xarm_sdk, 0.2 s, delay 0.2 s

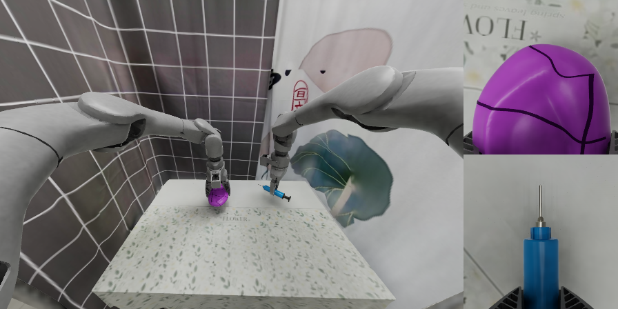R 594 -204 80, 3 -2 -100, 77 -63 4, 28. L 574 102 73, 9 0 -100, -9 100 0, 108. Base. Camera 44 23 614, 88 1 -48, 1 -100 -1
right.set_servo_cartesian([594.3, -204.0, 79.7, 177.9, -0.1, 50.7])
right.set_gripper_position(201)
left.set_servo_cartesian([574.5, 102.3, 73.3, -179.8, 5.0, -174.7])
left.set_gripper_position(763)
base.move(0.0, 0.0, 0.0)

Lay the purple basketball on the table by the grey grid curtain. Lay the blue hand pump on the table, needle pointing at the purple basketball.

right.set_servo_cartesian([598.6, -182.3, 79.5, 177.3, -0.2, 58.8])
right.set_gripper_position(158)
left.set_servo_cartesian([590.6, 111.0, 65.5, -179.9, 4.9, -173.3])
left.set_gripper_position(728)
base.move(-0.1, 0.0, 0.0)
